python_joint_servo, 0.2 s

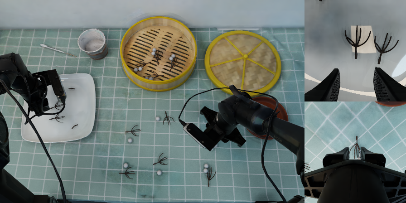R joints 28 96 -46 -1 44 -106, 227 -169 49, 0 -1 -100, -70 -71 1, 23. L joints 14 106 -65 -4 54 81, 322 367 65, 0 0 -100, -91 -42 0, 38. Camera -1 0 855, 38 3 -92, 1 -100 -3
right.servo_j([0.494, 1.670, -0.798, -0.013, 0.770, -1.853])
right.gripper.move(0.023)
left.servo_j([0.244, 1.858, -1.134, -0.062, 0.944, 1.408])
left.gripper.move(0.038)

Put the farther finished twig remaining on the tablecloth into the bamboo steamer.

right.servo_j([0.420, 1.665, -0.801, -0.012, 0.769, -1.939])
